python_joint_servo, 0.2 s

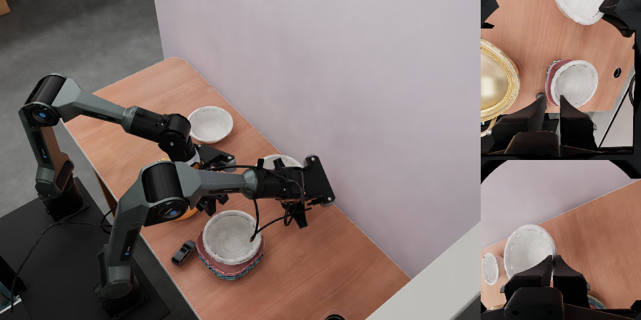R joints -21 113 -84 30 55 -16, 439 -218 100, 35 30 -89, -22 -89 -40, 8. L joints -48 99 -76 -11 57 -57, 247 -142 134, 6 -29 -95, 25 -92 30, 25. Camera -38 -667 1086, 36 49 -79, 81 -59 0
right.servo_j([-0.366, 1.975, -1.469, 0.521, 0.954, -0.286])
right.gripper.move(0.008)
left.servo_j([-0.845, 1.737, -1.318, -0.200, 0.999, -0.986])
left.gripper.move(0.025)

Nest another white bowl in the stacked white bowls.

right.servo_j([-0.367, 1.966, -1.484, 0.512, 0.965, -0.282])
right.gripper.move(0.006)
left.servo_j([-0.848, 1.724, -1.321, -0.188, 1.006, -1.003])
